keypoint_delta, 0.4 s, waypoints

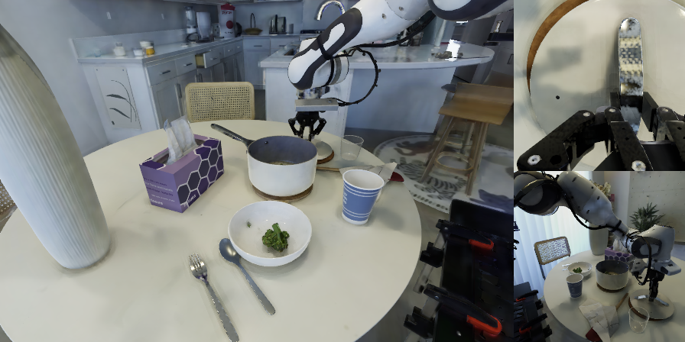R 175 392 893, 0 100 0, -100 0 1, 22. Camera 435, -1 50 87, 100 2 0

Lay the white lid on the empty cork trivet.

R500506502533500497466500498
